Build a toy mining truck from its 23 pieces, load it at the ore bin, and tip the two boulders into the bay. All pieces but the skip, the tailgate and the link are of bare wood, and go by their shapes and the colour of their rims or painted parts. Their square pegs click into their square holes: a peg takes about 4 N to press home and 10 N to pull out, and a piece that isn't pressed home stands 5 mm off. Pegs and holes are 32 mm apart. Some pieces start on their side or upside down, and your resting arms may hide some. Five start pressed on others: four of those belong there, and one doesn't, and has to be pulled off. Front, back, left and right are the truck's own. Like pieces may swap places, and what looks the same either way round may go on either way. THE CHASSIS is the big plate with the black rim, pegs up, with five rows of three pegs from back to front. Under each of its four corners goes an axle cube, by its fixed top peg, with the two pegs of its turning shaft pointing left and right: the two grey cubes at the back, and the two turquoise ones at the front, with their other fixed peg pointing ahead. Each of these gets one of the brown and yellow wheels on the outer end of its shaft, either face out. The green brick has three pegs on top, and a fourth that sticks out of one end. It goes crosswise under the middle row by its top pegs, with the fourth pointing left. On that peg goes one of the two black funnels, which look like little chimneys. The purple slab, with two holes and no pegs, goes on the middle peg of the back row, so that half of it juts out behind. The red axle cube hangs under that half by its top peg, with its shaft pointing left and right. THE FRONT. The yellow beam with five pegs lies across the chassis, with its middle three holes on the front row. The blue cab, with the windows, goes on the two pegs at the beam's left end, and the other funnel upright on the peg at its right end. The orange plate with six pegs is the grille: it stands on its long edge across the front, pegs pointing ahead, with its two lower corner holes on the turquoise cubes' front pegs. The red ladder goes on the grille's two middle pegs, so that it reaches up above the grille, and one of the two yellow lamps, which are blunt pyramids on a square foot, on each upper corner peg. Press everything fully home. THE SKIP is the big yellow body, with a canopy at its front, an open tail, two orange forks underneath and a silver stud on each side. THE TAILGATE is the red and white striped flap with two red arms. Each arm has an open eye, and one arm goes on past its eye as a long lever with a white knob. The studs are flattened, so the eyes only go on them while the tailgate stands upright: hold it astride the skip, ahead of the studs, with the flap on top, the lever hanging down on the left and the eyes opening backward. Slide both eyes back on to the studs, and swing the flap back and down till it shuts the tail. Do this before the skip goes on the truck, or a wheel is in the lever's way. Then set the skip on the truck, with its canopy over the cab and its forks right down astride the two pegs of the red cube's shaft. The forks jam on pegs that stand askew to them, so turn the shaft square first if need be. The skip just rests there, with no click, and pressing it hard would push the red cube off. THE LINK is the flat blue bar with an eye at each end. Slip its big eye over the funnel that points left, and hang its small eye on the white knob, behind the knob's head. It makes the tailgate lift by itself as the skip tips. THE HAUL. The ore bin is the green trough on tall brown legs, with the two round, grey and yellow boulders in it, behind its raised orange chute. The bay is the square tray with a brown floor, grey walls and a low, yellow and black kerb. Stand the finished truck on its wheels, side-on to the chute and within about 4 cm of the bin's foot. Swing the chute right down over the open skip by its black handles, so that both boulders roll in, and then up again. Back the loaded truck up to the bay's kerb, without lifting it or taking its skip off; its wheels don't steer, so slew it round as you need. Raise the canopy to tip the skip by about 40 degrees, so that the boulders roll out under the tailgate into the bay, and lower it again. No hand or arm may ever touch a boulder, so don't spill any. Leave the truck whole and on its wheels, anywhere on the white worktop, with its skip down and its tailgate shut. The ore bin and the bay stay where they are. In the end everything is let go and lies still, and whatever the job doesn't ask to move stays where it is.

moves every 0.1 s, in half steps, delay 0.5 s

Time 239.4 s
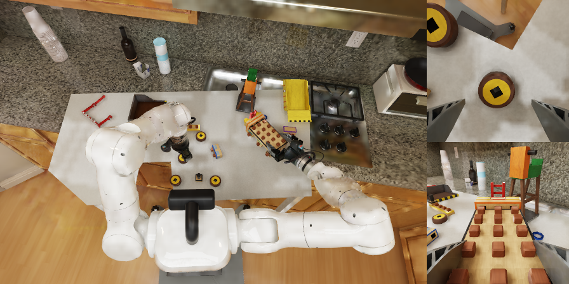C561 R569735387443527578581499559078e597654279 L468756375500600501445499584077e442634317

L499518497
L499516497
L499514497
L501512498
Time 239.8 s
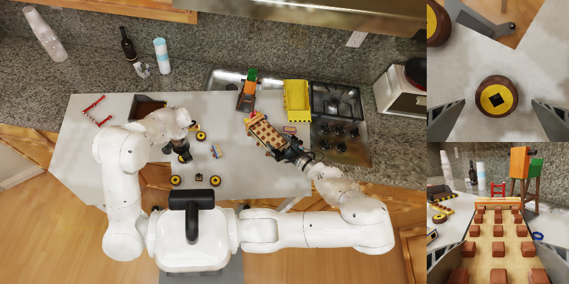C561 R569735387443527578581499559078e597654279 L468760375500600501445500584077e444636319

L501508498
L501504498
L501502498500500500460
L501502498500500500460
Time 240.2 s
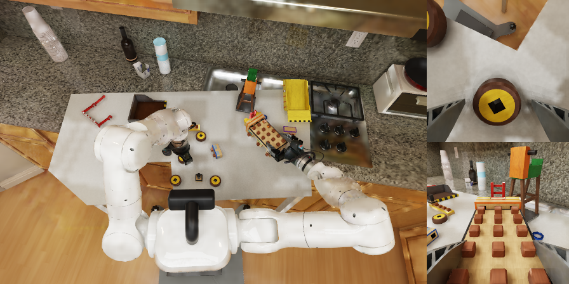C561 R569735387443527578581499559078e597654279 L468763375500600501445500584077e444637321

L499502497500500500460
L500500500500500500460
L500500500500500500460
L500500500500500500460
